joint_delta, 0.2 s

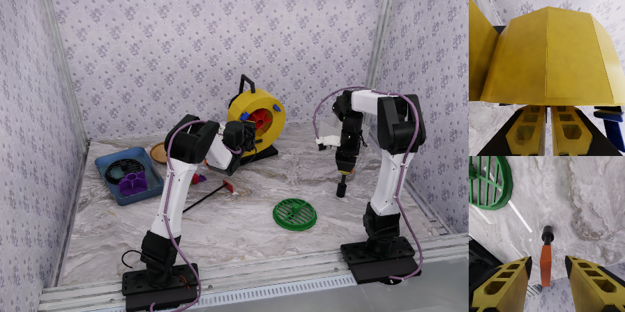R joints 0 92 71 -71 -1 -63, 272 -301 116, -4 0 -100, 88 -47 -3, 46. L joints -39 123 65 57 -7 -91, 481 -34 173, 87 -50 -2, 2 -1 100, 4. Camera -735 226 941, 80 -13 -58, -16 -99 0

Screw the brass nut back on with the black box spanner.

R498496494498501501501 L500500500500500500496
